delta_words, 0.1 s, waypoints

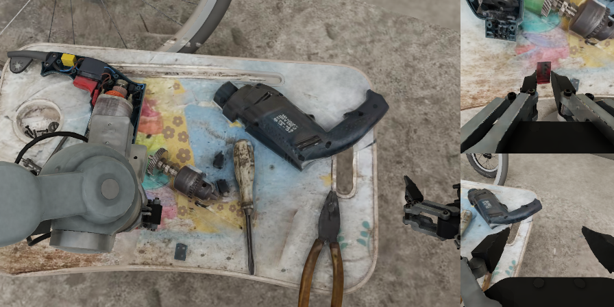R 273 812 295, -13 60 79, 99 1 16, 92. L -130 910 260, 3 98 18, 99 -1 -11, 18. Camera 960, 0 93 37, 100 0 0

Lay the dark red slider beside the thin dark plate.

L left 1 down 18 near 2 tipaway 0 close 6
